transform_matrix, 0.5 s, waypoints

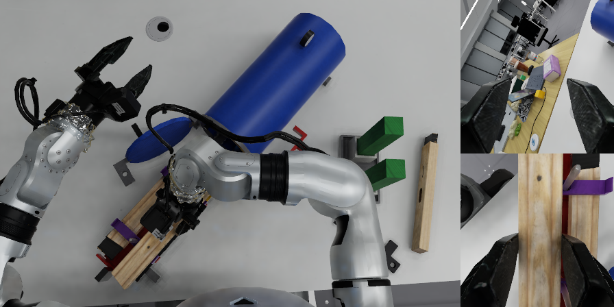R 172 109 144, -38 36 -85, 68 73 0, 35. L 398 136 284, 79 -60 -15, -43 -37 -82, 49. Camera 123 12 839, 23 -1 -97, -4 -100 0
right matrix: -0.623 0.682 -0.383 0.172 0.581 0.731 0.358 0.109 0.524 0.000 -0.851 0.144; gripper: 0.035
left matrix: -0.439 -0.434 0.787 0.398 -0.712 -0.366 -0.599 0.136 0.548 -0.823 -0.148 0.284; gripper: 0.049

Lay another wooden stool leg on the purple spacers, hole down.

right matrix: -0.610 0.692 -0.386 0.176 0.591 0.722 0.361 0.111 0.528 -0.008 -0.849 0.143; gripper: 0.020
left matrix: -0.437 -0.444 0.782 0.397 -0.711 -0.362 -0.603 0.136 0.550 -0.820 -0.157 0.281; gripper: 0.050
